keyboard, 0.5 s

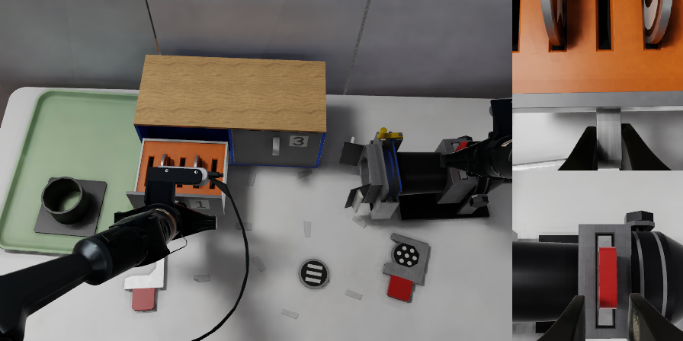R 370 769 409, -2 87 49, 100 0 4, 24. L -143 841 335, 4 86 51, 100 -1 -5, 12. Camera 956, 0 90 45, 100 0 0

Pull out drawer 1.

R> f6 w4 L> d1 r2 w2 i1 z18
